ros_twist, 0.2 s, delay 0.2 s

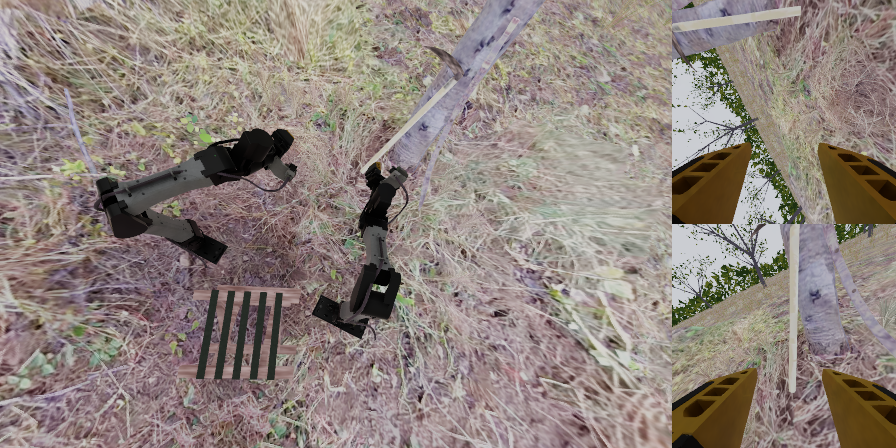R 516 -201 326, 97 12 -19, 5 -94 -34, 65. L 377 130 397, 84 -14 -52, -45 34 -82, 66. Camera -3 -129 1100, 31 0 -95, 44 -89 14

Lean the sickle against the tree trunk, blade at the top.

right_twist: {linear: {x: 0.003, y: 0.001, z: 0.003}, angular: {x: 0.00, y: 0.00, z: 0.00}}
right_gripper: {position: 0.066}
left_twist: {linear: {x: 0.000, y: 0.000, z: 0.000}, angular: {x: 0.00, y: 0.00, z: 0.00}}
left_gripper: {position: 0.066}
